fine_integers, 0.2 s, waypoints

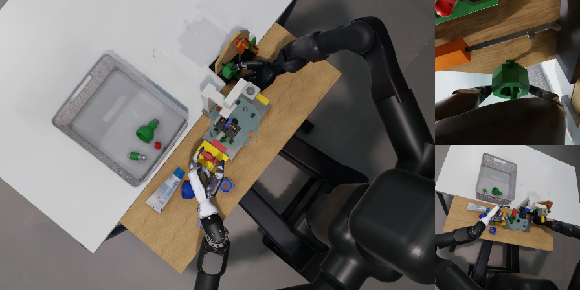R 533 -180 85, 92 38 2, -10 28 -95, 45, tips -30 90 162, -35 152 177, -32 94 110, -52 98 108, -68 101 103. L 416 78 194, 0 -100 9, 100 0 0, 56, tips -7 103 161, -6 180 165, 9 105 109, 27 109 111, 48 115 108. Camera 356 140 1351, 6 -8 -99, -81 -59 0
53291,-18046,8541,-11781,10782,-6866,4503,-3042,9001,16196,-3480,15233,17655,-3186,9388,11035,-5168,9774,10758,-6765,10115,10302,41608,7808,19404,11449,11465,-12519,5611,-694,10286,16122,-639,17984,16541,910,10547,10903,2734,10946,11084,4780,11525,10807

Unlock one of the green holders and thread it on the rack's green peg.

53226,-18066,8337,-11845,10915,-6715,0,-3043,8985,16201,-3480,15224,17655,-3186,9388,11035,-5168,9774,10758,-6765,10115,10302,41607,7747,19377,11442,11483,-12428,6132,-686,10360,16108,-628,17841,16576,910,10547,10903,2734,10946,11084,4778,11524,10797
